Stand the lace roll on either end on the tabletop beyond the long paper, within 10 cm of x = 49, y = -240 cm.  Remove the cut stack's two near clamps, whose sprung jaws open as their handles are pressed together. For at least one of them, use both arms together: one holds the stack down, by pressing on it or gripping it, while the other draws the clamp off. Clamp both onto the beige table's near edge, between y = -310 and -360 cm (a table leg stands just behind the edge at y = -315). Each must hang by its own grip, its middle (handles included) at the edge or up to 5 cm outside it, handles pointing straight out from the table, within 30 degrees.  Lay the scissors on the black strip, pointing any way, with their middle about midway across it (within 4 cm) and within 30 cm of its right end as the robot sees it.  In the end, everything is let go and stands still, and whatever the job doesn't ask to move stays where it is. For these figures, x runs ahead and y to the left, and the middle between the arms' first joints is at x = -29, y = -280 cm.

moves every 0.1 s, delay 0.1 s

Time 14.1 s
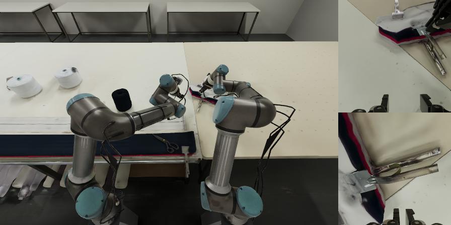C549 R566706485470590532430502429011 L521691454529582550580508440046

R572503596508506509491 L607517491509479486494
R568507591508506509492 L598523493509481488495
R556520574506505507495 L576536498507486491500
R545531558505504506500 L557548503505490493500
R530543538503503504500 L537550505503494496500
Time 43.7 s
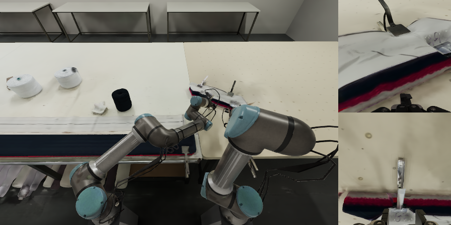C549 R621707427532571563411500545040 L599730471566560545557500418000

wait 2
R501505501 L501501503
R501511502 L502501505
R503523506 L505504511
R504534509 L507507515
R505540513 L507508516
R507541515 L507508515
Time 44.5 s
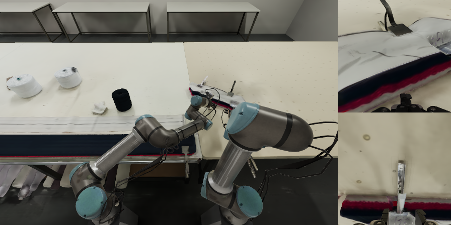C549 R621712428532571563411500545040 L600731473566560545557500418000

R508537517 L505506511
R508532517 L503504507
R507525515 L501502504
R506519513 L501501502
R504512509500500500460
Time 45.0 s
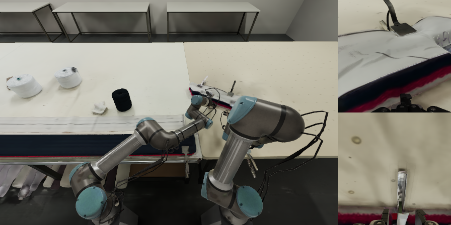C549 R623722433532571563411500545040 L601733476566560545557500418000

R503507506500500500460
R502504503500500500460
R501503502
R501502501500500500474
R501501501500500501483
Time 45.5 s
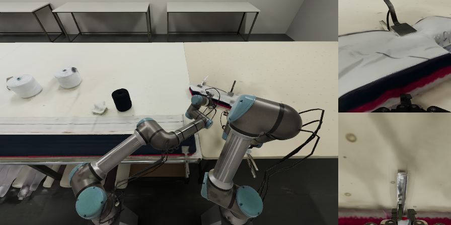C549 R624725435532571563411500545017 L601733476566560545557500418000

R500503499501500500483
R499504498503500499483
R498507496507500497490
R497510494510500495490
R497513493513500493490
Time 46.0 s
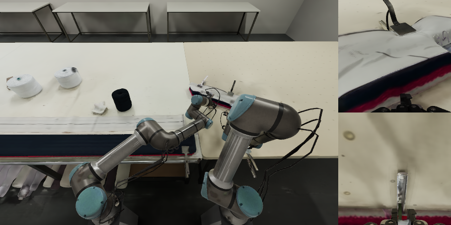C549 R625725436533568566411500545017 L601733476566560545557500418000

R496515492514500493490
R496514492513500493490
R497513493511500494490
R497510494507500496490
R498507495504500498490
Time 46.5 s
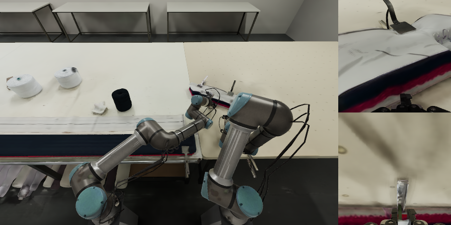C549 R624728435537555575411500545017 L601733476566560545557500418000

R498505496
R498504496
R499504497
R499504497
R499504497
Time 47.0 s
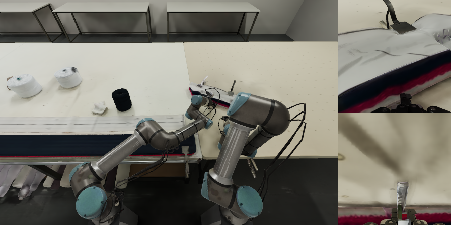C549 R624729434538552577411500545017 L601733476566560545557500418000

R499504497
R498503496
R497503494
R495503490
R493502487
R492501483
R490501481
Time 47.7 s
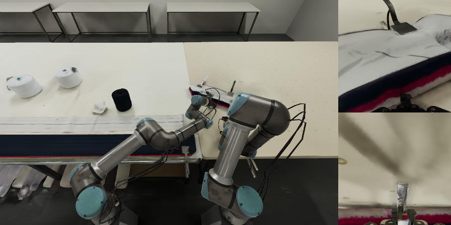C549 R623729433538552576411500545017 L601733476566560545557500418000

R490501480
R489501480
R491501482
R491502483
R492502484
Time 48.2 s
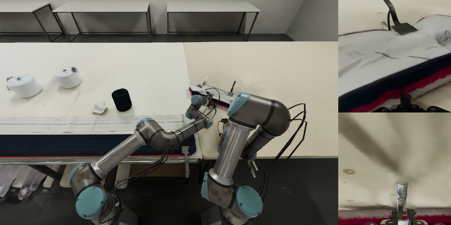C549 R621729428538552576411500545017 L601733476566560545557500418000

R492502485
R493502487
R493501488
R494501489
R494501489
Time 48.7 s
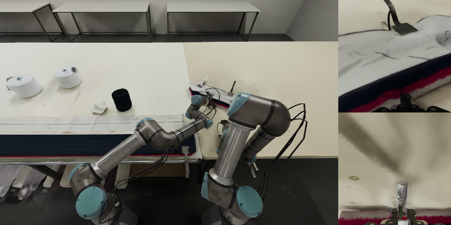C549 R619729424538552576411500545017 L601733476566560545557500418000

R494501489
R494501490
R495502491
R495502492
R496502492
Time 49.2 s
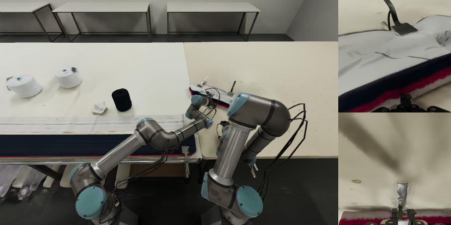C549 R618729422538552576411500545017 L601733476566560545557500418000

R496502493
R496502493
R496502493
R496502493
R496502493
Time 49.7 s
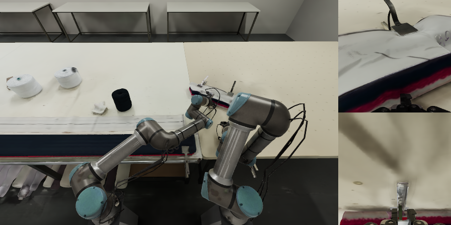C549 R617729420538552576411500545017 L601733476566560545557500418000

R496502494
R497502494
R497502494
R497502494
R497502494
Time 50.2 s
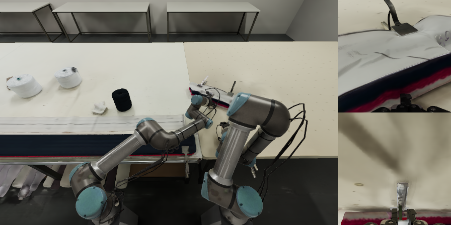C549 R617729419538552576411500545017 L601733476566560545557500418000

R497502494
R496502494
R497502494
R497502495
R497502496
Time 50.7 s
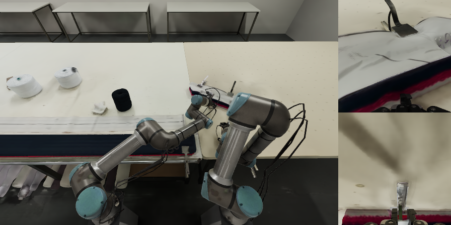C549 R616729418538552576411500545017 L601733476566560545557500418000

R498502497
R498502497
R498502497
R498502497
R498502498
R499502498
R499502498
R499502498
R499502498
R499502498
R498499497495500502490 L494495496
R498495496491500504490 L489490492
R497488495483500509490 L476477485
R496482493476500512490 L464464480500499500500
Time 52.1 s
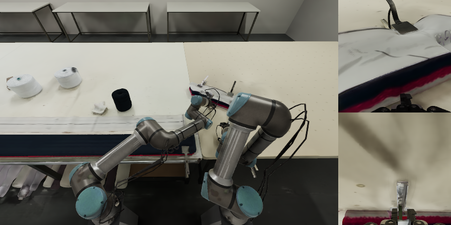C549 R616728418537555575411500545017 L600733475566560545557499418000

R495476491470500515490 L449457478500497501500
R495471490466500517490 L438451479499494502500
R496470487466499515490 L426449483498491502500
R497470486466498512490 L418447487497488503500
R501473483469496504490 L412447491496485503500
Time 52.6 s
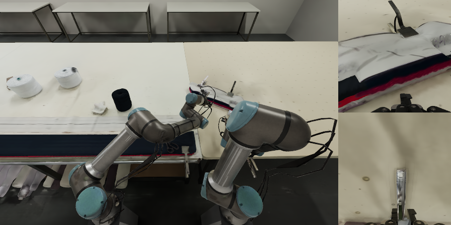C549 R615723417528578556411500545017 L585721469563562547560500420000

R505477481473493496490 L408447494496484504500
R511484479479490486490 L406447496496483504500
R515489479484487478490 L405447497496483504500
R518493479487485472490 L405448498496483505500
R520496480489483469490 L406448498496483505500
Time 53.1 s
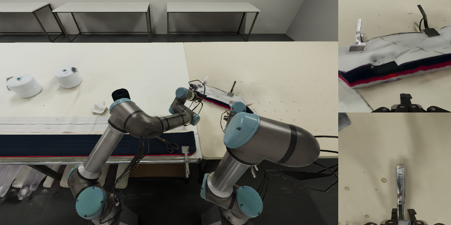C549 R618717412531588536408517536017 L558706467552566554572499431000

R521498479491482468490 L419456498496485504500
R521499479491482467490 L432462498497487503500
R521500479491482467490 L453474499498491502500
R521501479492483467490 L471483499499494501500
R518504481492485468490 L484489500500497500500
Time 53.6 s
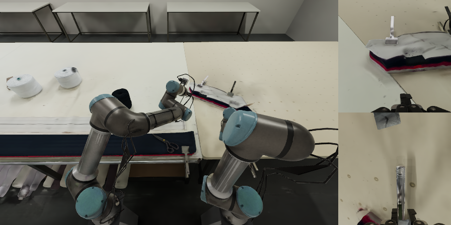C549 R624717406552578535415550516017 L536695467541570558581500442000

R516506482493486469490 L492493500
R512511484495488471490 L496495500
R509514485496490473490 L498496500
R506515487498493478490 L499497501
R504513489499495482490 L499498501
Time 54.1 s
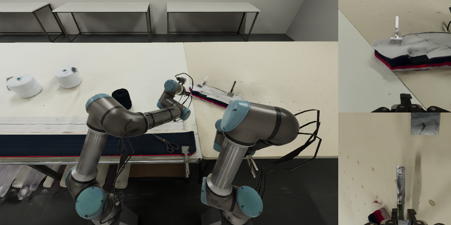C549 R629719402569561540434575501017 L533693467540571558582500443000

R502510492499497488490
R500506494500498493490
R496508496500499496520
R493510497500499498520
R491513498499499499520
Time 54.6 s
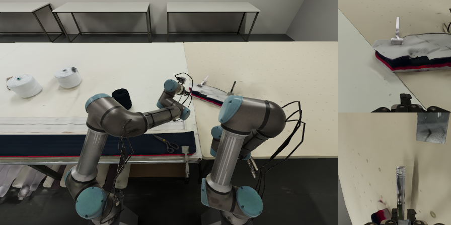C549 R630723400575552542443582499017 L532692467540570559583500444000

R489515498499500500519
R487508496500500500513
R484501494
R476491488
R468483483
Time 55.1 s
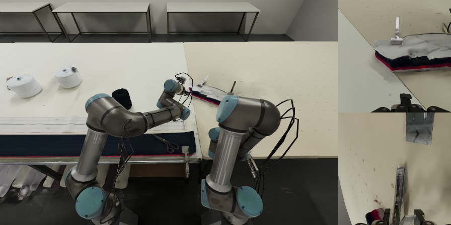C549 R626726399575552542444583499036 L532692467540570559583500444000

R471478485498502505505
R476477489496504510505
R493481501493507520518
R508484511490510529518
R521487521488512536526
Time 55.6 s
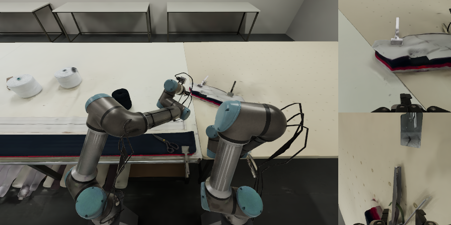C549 R620721397571559538437578498041 L532692467540570559583500444000

R529488526487514541525
R533489527486515543527
R534490528486516544525
R531495525486516543524
R528501523487516542522
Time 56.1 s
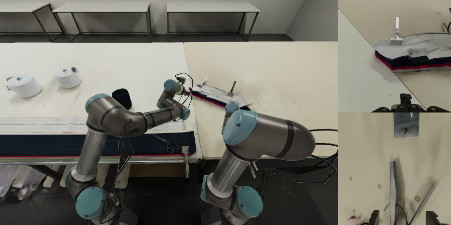C549 R628719406545587519411546499071 L532692467540570559583500444000

R521512517488514538511
R514524511489513535509
R508527506491511529500
R503527502493508523500
R501519500495506515500
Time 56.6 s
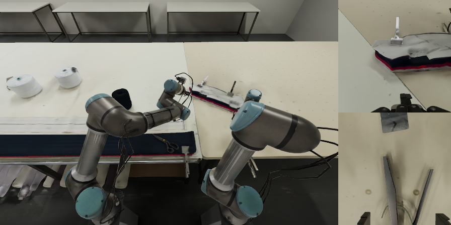C549 R634723411510599504401510509088 L532692467540570559583500444000

R500512499497503509500
R499506499498502505500
R499503499
hold
hold
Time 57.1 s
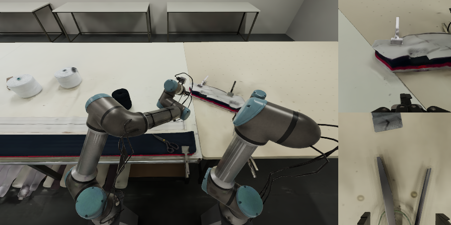C549 R635727411500600500401500513088 L532692467540570559583500444000

hold
hold
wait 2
R499502495
R498504491
R496512483501502500500
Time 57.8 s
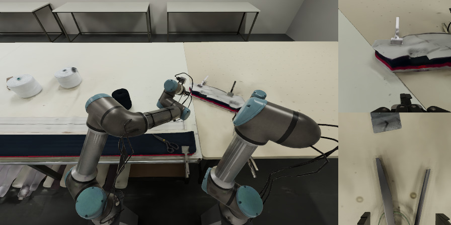C549 R634728411499600499401499513088 L532692467540570559583500444000

R495518478
R495524479
R496528483
R497527486
R497525487
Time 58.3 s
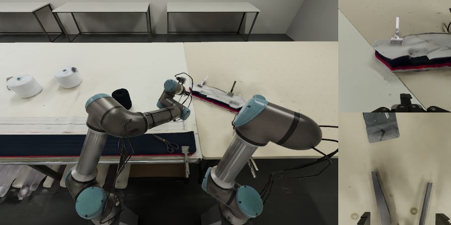C549 R633733405499600500401499515088 L532692467540570559583500444000

R497519484
R497512481
R497507482
R497503484
R498501489500500499460
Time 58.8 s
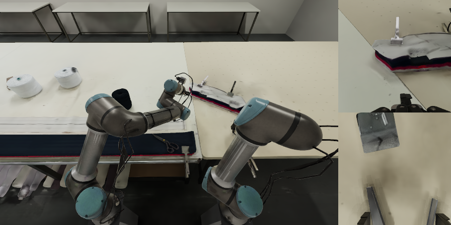C549 R632738401499600500401499515088 L532692467540570559583500444000

R499499493500500499460
R500498497500500499460
R500498498
R499495499499500500460
R499494499499500500460
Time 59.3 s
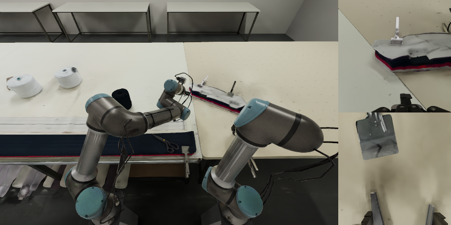C549 R631737399500600501401500515079 L532692467540570559583500444000

R500493499499500500460
R499490500500500500460
R500490500500500499460
R500490501500500499460
R500485501500500499460
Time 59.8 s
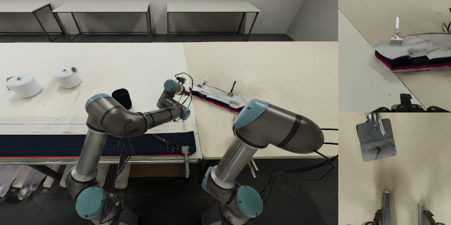C549 R631735398499600500401499516056 L532692467540570559583500444000

R500480501500500500460
R500466501500500500460
R500453501500500500460
R500452501
R500455501
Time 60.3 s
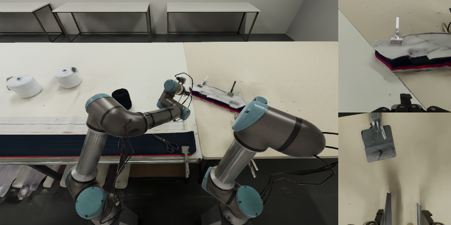C549 R631728398500600500401500516054 L532692467540570559583500444000

R500467501
R500479501
R500488501
R500494501
R500497501
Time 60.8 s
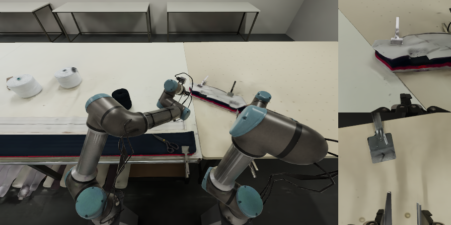C549 R631718398499600500401500516054 L532692467540570559583500444000

hold
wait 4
R505499489500499505490
R511498479501498510490
R522495456502497522490
R532493435503495532490
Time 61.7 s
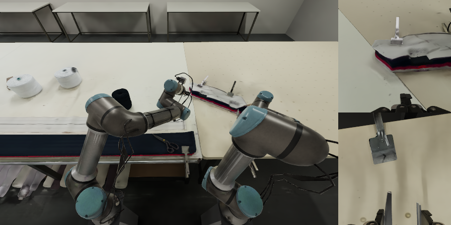C549 R632718397496600500401496515054 L532692467540570559583500444000

R540490419503494541490
R544488409504494546490
R547485405505494548490
R547485402506494550490
R545487401506494550490
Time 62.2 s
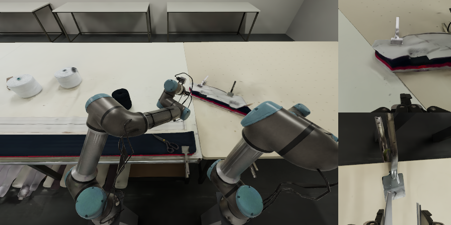C549 R644715373457590500410457509054 L532692467540570559583500444000

R542490401506495550490
R537496401505496549490
R532501401504496548490
R524509402504497547490
R518516402503498546490
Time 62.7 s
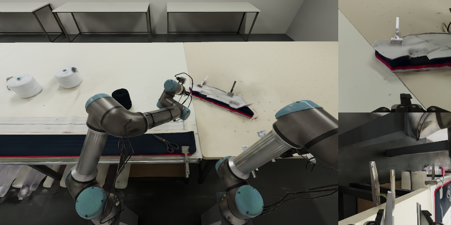C549 R657713343418558499442418502054 L532692467540570559583500444000

R512523404503499544490
R507529406502500543490
R503537416501500538490
R501543426501500534490
R500551446501500525490
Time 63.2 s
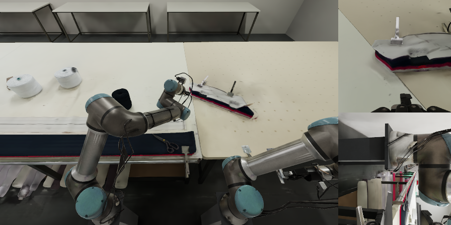C549 R661721315401516499484401500054 L532692467540570559583500444000

R499557463501500518490
R499553479501500511490
R499548489500500506490
R499534495500500503490
R499522498
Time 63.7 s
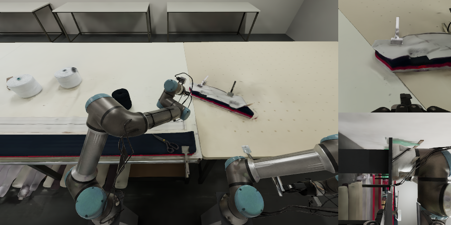C549 R661736305400498499502400500053 L532692467540570559583500444000

R499512499
R499506499
R499503499
hold
hold
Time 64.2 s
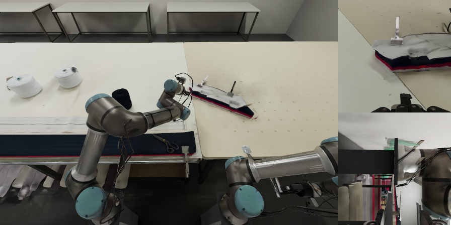C549 R661740304400498499502400500053 L532692467540570559583500444000

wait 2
R500499505
R500499509
R499499521
R499499531
R499499541
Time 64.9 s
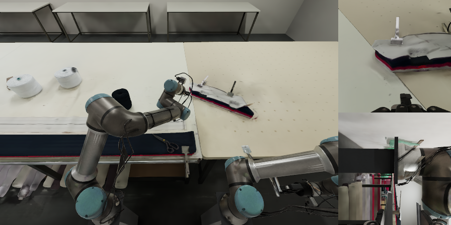C549 R661740306400497499503400500053 L532692467540570559583500444000

R500499547
R500499551
R500500553
R500500554
R500500554
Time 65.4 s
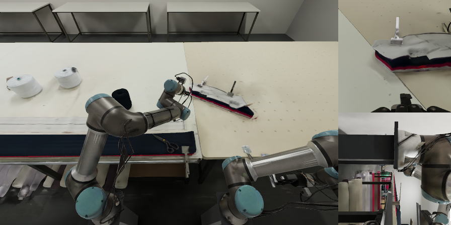C549 R661740321400497499503400500053 L532692467540570559583500444000

R500499547
R500499539
R500499527
R500499517
R500500510
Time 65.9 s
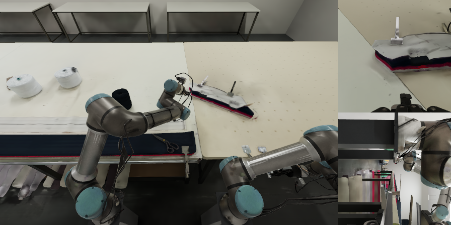C549 R660740332400497499503400500053 L532692467540570559583500444000

R500500505
R500500503
hold
hold
hold
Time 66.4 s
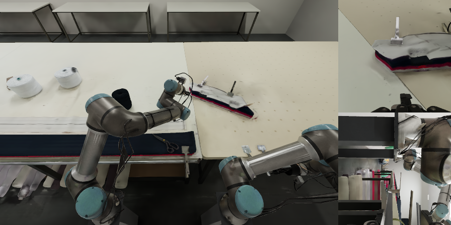C549 R660740335400497499503400500053 L532692467540570559583500444000

hold
hold
hold
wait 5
R500499500500500501535
R500499500500500501535
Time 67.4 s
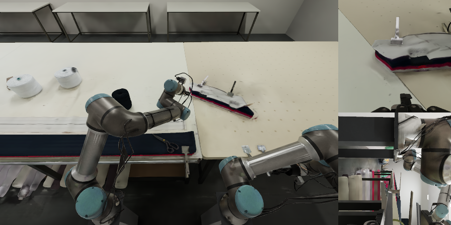C549 R660740334400497499503400500053 L532692467540570559583500444000

R500498500500500501535
R500498500500500501535
R500498500500500500529
R500498500500500500513
R506499500
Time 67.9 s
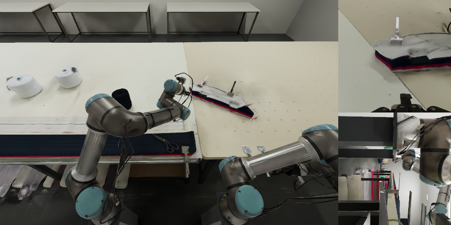C549 R660739334400496499504400500088 L532692467540570559583500444000

R512499500
R524497500
R534495500
R537481500
R536466500
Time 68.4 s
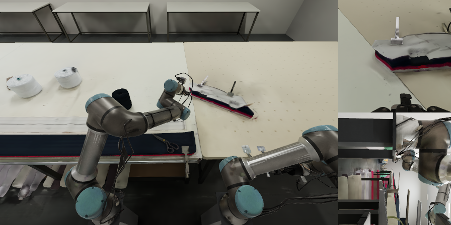C549 R665738334400497499503400500088 L532692467540570559583500444000

R530448500
R524433500
R518435500
R513441500
R508459500
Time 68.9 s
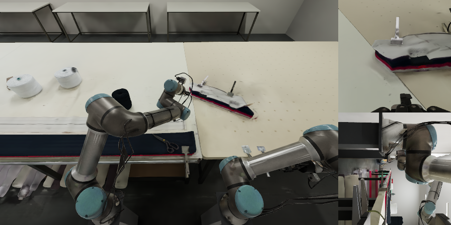C549 R674724334400496499504400500088 L532692467540570559583500444000

R505474500
R503485500
R502492500
R501497500
hold
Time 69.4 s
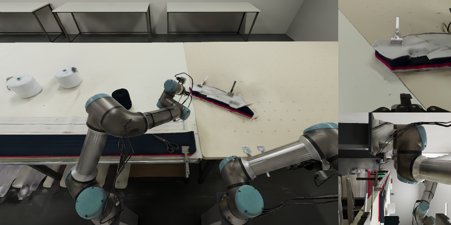C549 R675715334400496499504400500088 L532692467540570559583500444000

hold
R500503500
R500503500
R500503500
R499502500
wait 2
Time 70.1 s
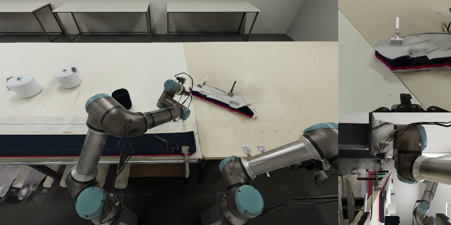C549 R676715334400497499503400500088 L532692467540570559583500444000

hold
hold
hold
hold
hold
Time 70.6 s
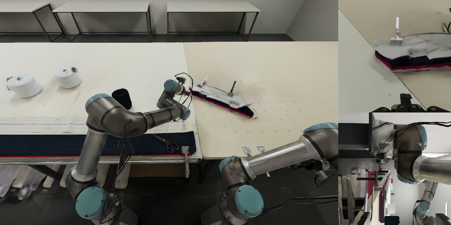C549 R675716334400497499503400500088 L532692467540570559583500444000

hold
hold
hold
hold
hold
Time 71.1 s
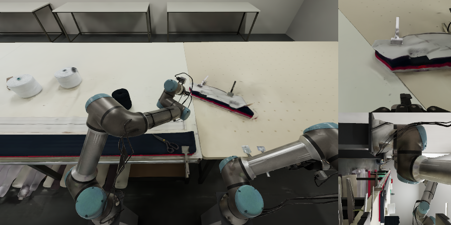C549 R675715334400496499504400500088 L532692467540570559583500444000

hold
hold
hold
hold
